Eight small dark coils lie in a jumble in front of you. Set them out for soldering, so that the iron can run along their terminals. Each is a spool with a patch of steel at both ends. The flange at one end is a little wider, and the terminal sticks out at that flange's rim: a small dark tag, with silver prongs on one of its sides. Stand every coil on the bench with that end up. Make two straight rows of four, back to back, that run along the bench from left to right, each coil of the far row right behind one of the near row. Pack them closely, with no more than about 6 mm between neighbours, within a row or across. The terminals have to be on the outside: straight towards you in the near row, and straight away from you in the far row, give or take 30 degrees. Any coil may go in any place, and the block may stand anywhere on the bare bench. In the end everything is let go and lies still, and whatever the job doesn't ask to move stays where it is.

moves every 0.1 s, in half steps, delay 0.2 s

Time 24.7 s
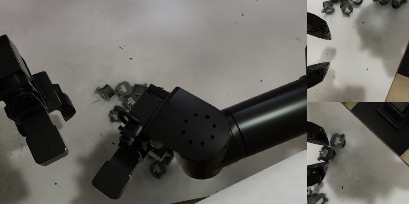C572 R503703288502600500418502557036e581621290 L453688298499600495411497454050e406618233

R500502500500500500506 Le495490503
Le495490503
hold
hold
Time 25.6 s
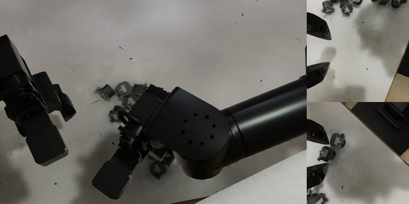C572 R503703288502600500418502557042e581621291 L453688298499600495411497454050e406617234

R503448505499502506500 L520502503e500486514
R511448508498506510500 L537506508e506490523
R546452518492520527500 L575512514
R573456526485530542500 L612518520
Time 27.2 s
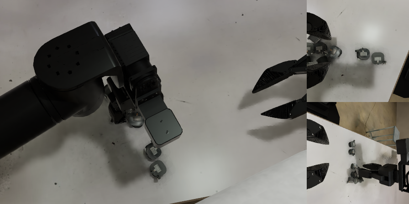C572 R552673305422558478473500596042e647603253 L495694306499600495411497454050e428623256

hold
hold
hold
hold
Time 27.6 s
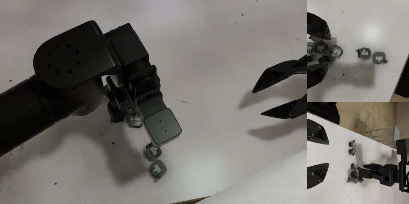C572 R552672305422558478472500596042e647603253 L494694306499600495411497454050e428622257

hold
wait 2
L500506498500502498500
L499510496499504496500
L497520495
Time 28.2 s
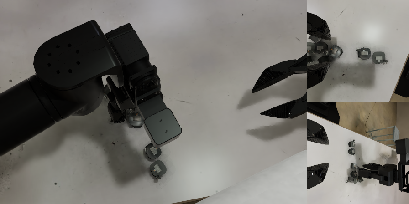C572 R552672305422558478472500596042e647603253 L495695307500600495411497454050e428622257

L497528495e497494504
L499530494e499492504
L496524497
L496522499
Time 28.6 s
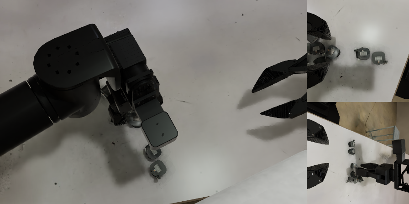C572 R552672305422558478472500596042e647603253 L495699306502600494411499455050e427622256

L500520498
L503518494
L503518494
L503512496
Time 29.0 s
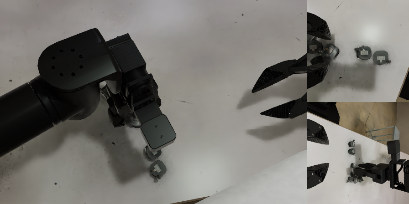C572 R552672305422558478472500596042e647603253 L494703306501600495411498455050e428622257

L503506496
L503504496500502500474
L503504496500502500474e499490506
L503504496500500500480e499490506
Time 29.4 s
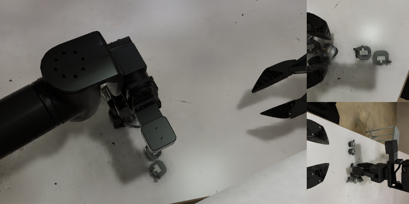C572 R552672305422558478472500596042e647603253 L494704306501600494411498455047e428622257

L498502500500500500489
L498500500500500500489
L498500500500500500489
L498486500
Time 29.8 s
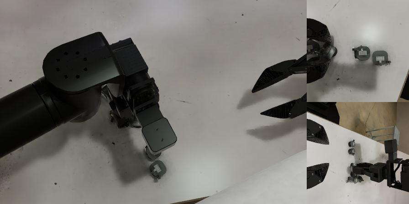C572 R552672305422558478472500596042e647603253 L495704306501600495410498456036e428621257

L498468500
L500442500502504500490
L502422500502508498490
L503442484505536497490
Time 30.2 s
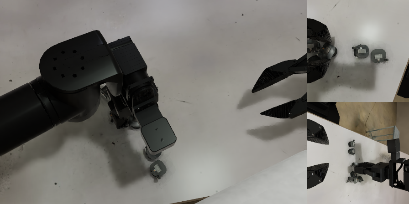C572 R552672305422558478472500596042e647603253 L494699304500600494410497456036e426619257

L501468468507564497490
L498490447506586499490
L498496439507600497490
L498504439506596499490
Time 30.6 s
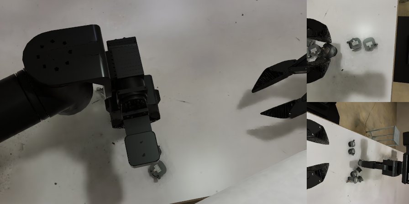C572 R552672305422558478472500596042e647603253 L495692297501600497400501497036e424614258

L496510447506586501490
L504518464502556500490
L503524482500528500490
L501516494500510500490e507516497
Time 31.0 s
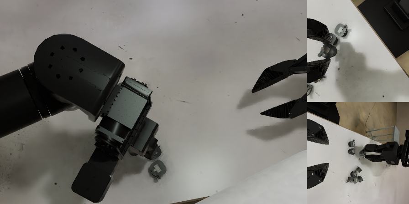C572 R552672305422558478472500596042e647603253 L494694287500600500414500551036e424612260

L503504494e503512494
L506498499
L504498501
hold
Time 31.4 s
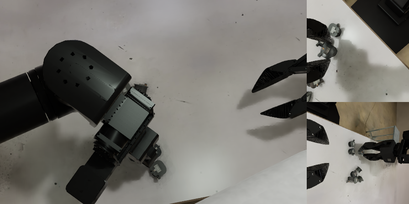C572 R552672305422558478472500596042e647603253 L494696286500600500418500557036e426614260

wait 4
L502510500
L502520502500500502490
L500526500
L500526498498500502490
L499522496
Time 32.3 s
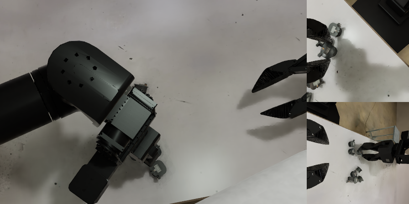C572 R552672305422558478472500596042e647603253 L494699287499600500418499557036e427615260

L501520496
L501516496
L501514496
L499508496
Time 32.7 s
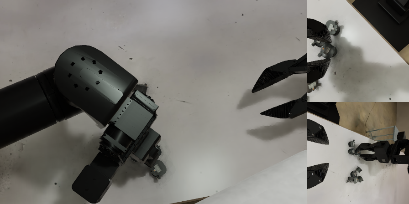C572 R552672305422558478472500596042e647603253 L494702287499600500418499557036e428616260

L499504496
hold
hold
hold
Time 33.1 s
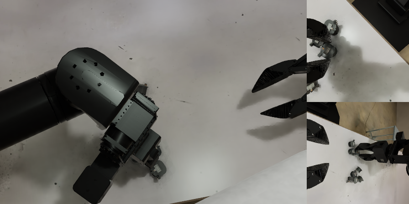C572 R552672305422558478472500596042e647603253 L494704286499600499418499557036e428617260

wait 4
L500502500
L500504500
L502502500500498500514
L502502500500498500505
hold
hold
hold
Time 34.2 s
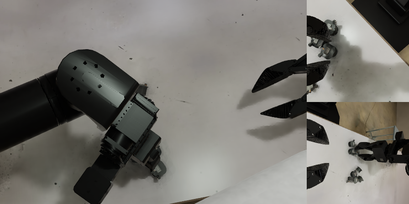C572 R552672305422558478472500596042e647603253 L495704286499600499418500557042e428617260

hold
L500498502
L500494500
L500474500
L500456502
L494452509505498497500
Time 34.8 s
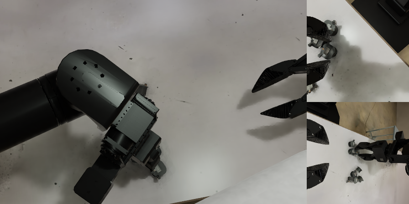C572 R552672305422558478472500596042e647603253 L495702285499600499418500557041e427617260

L490456513507496493500
L471470528522486477500
L455482541537478461500
L435488540541472448505
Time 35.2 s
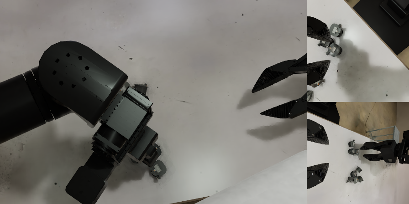C572 R552672305422558478472500596042e647603253 L493694289507599507416502554041e419614252

L432488542544470440505
L430490533535472447500e421468327
L438496518525478455500e454464369
L462500510514488474500
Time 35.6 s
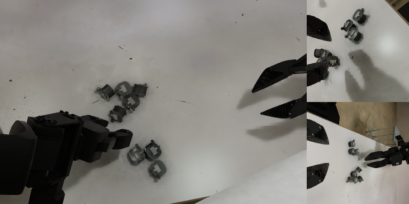C572 R552672305422558478472500596042e647603253 L482692300540583540411523540045e400612225

L478506498504494490500
L494500501
L496502499
hold
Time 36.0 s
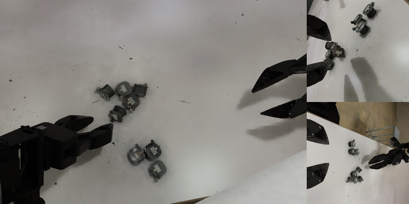C572 R552672305422558478472500596042e647603253 L477692301547574548413532536045e396608212

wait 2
L503508505
L507518509502502502500
L518530515
L527540519
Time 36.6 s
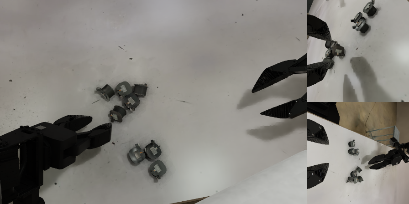C572 R552672305422558478472500596042e647603253 L477693302547574549412531536045e396609213

L527538519
L523534518
L516524513
L513518508
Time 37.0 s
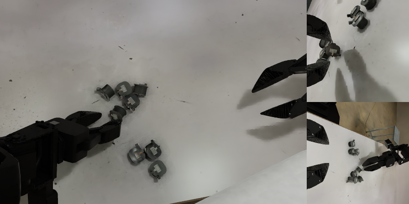C572 R552672305422558478472500596042e647603253 L481700307547574548412531537045e400616217

L509512508
L509510506
L506504503
hold
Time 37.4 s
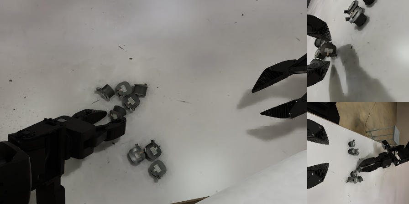C572 R552672305422558478472500596042e647603253 L483703308547574548412531537045e402619219

L502500502500500500475
L502500502500500500475
L504500501500500500481
L502500500500500500489
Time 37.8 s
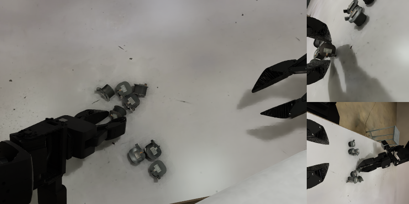C572 R552672305422558478472500596042e647603253 L483704308547574548412531537032e402619219

L502500500500500500489
L502500500500500500489
L500484500
L500468500
L500438502500498500490
L498420502498498498490
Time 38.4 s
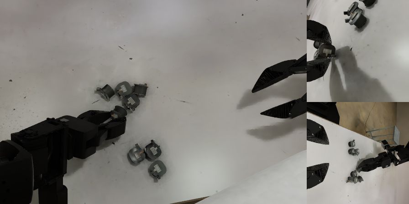C572 R552672305422558478472500596042e647603253 L484702308547575548412531537032e402619220

L506436489479488493490
L508464473459478489490
L523482457441466486490
L527492448427456486490
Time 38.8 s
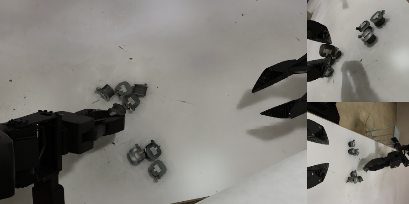C572 R552672305422558478472500596042e647603253 L486690303547580538412541522032e400615221

L532498442422452492490
L528502440421450499490e533546522
L533502434422448508490e540552519
L537500433423446512490
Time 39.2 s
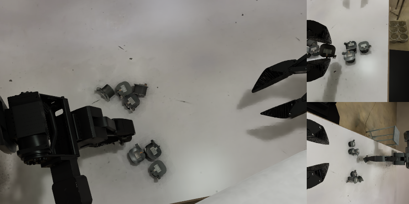C572 R552672305422558478472500596042e647603253 L490689290543590505416542465032e405620227

L536506439435456514490
L531516448446464518490
L522528467468480511490
L515530484487492504490
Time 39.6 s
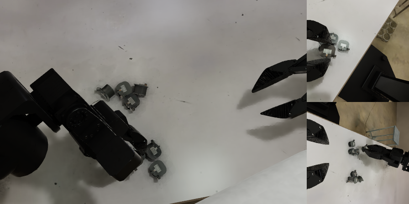C572 R552672305422558478472500596042e647603253 L495692278535590474434504425032e412628231

L501522494496496501490
L503508496
hold
hold
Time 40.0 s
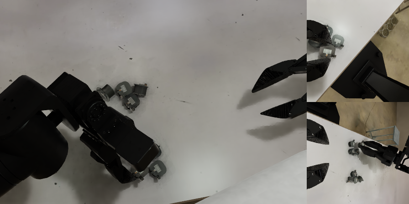C572 R552672305422558478472500596042e647603253 L497695276535589470436500423032e415631233

hold
L502512498498502498490
L502522500497504493490
L500526500
L498526500
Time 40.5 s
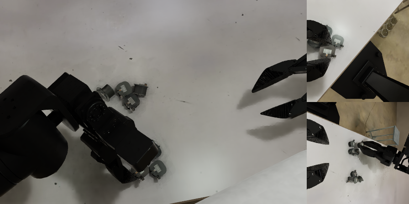C572 R552672305422558478472500596042e647603253 L498697276537588469434501425032e416631233

L502520498
L502516498
L500514498e497494506
L500512498e497492506
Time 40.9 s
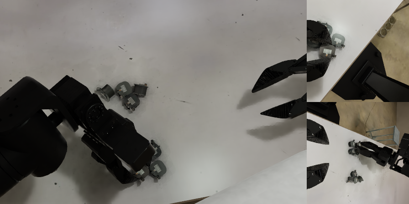C572 R552672305422558478472500596042e647603253 L498701276537587468434501424032e416632233

L496506499
L496502501
hold
hold
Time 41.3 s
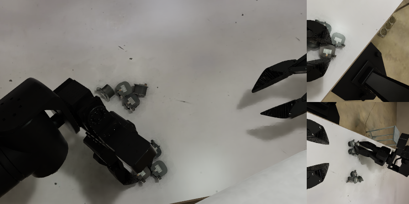C572 R552672305422558478472500596042e647603253 L498703276537587468434501425032e416632234

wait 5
L502502500
L502504500
L502502500500500500514
L504500501500502500506
hold
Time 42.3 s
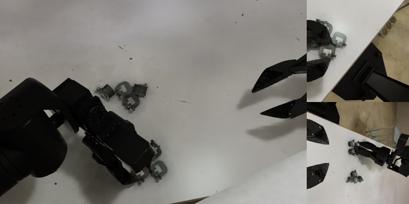C572 R552672305422558478472500596042e647603253 L497703276537587468435500424033e416632234

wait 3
L500498498
L498496500
L495478503
L491460509
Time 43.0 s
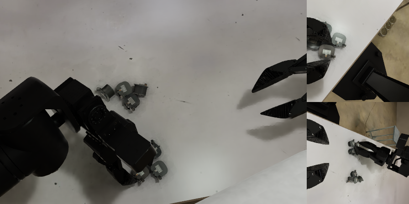C572 R552672305422558478472500596042e647603253 L498703276537587468434500425038e416631234

L489452520506502501500
L488454526510506502500
L486474559525528508500
L486492589538546514500
